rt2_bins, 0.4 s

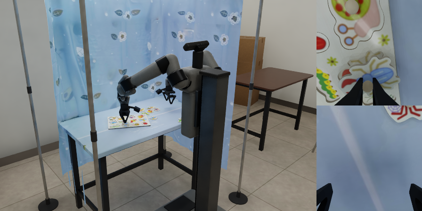R 514 -269 81, 0 0 -100, 94 -33 0, 88. L 482 179 38, -1 1 -100, -75 66 1, 11. Camera -1060 1173 820, 72 -61 -34, -65 -76 0

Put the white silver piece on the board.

0 128 128 128 128 128 128 1 128 128 128 128 128 128 242
